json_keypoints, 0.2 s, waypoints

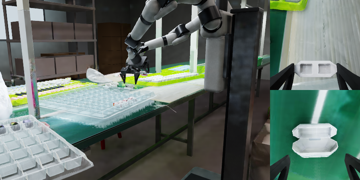R 548 61 32, 1 0 -100, 96 28 1, 79. L 350 178 134, 0 -70 -71, -100 0 0, 60. Camera -451 1287 304, 60 -77 -20, -79 -61 -1
{"right": {"points": [546.7, 60.1, 151.6, 500.4, 46.6, 31.2, 595.1, 74.4, 32.1]}, "left": {"points": [349.4, 262.3, 220.0, 309.5, 178.4, 134.1, 389.8, 178.4, 134.3]}}

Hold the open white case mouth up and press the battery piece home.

{"right": {"points": [545.9, 58.7, 141.8, 498.1, 45.2, 21.6, 594.2, 73.2, 21.9]}, "left": {"points": [349.4, 262.2, 220.1, 330.0, 178.4, 134.1, 369.2, 178.4, 134.2]}}
